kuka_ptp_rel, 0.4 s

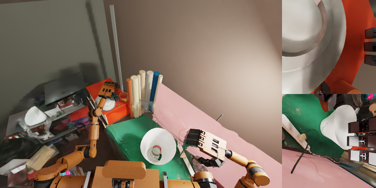R joints 80 -42 -25 -118 -30 -79 138, 218 -409 343, 0 11 -99, -96 -28 -3, 61, tips -131 -49 135, -163 -118 131, -140 -147 129, -116 -172 116. L joints -123 -100 -99 78 -24 -22 -143, 761 214 216, -8 -11 -99, 77 63 -13, 115, tips -133 43 140, -208 171 111, -183 202 109, -154 225 98. Camera -52 -51 1210, 66 0 -75, 3 -100 3

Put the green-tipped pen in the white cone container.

R: GRIP(60.2)
L: PTP_REL {A1 4.80, A2 -4.70, A3 -0.70, A4 7.71, A5 5.42, A6 -2.06, A7 -1.41}
L: GRIP(114.3)
